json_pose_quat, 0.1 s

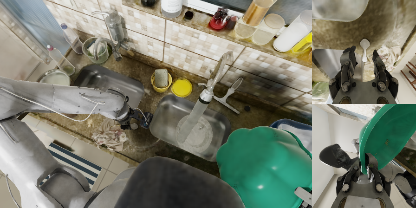R 262 -286 425, 27 96 -2, 24 -9 -97, 6. L 308 232 59, 1 -17 -98, -100 -8 0, 45. Camera 175 41 872, 32 14 -94, 41 -91 0
{"right": {"position": [0.262, -0.286, 0.425], "rotation": [0.675, -0.714, 0.005, -0.184], "gripper": 0.006}, "left": {"position": [0.308, 0.232, 0.059], "rotation": [0.060, 0.732, -0.675, 0.064], "gripper": 0.045}}

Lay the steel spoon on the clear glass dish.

{"right": {"rotation": [0.675, -0.714, 0.005, -0.185], "gripper": 0.000}, "left": {"position": [0.308, 0.231, 0.051], "rotation": [0.060, 0.730, -0.678, 0.064]}}
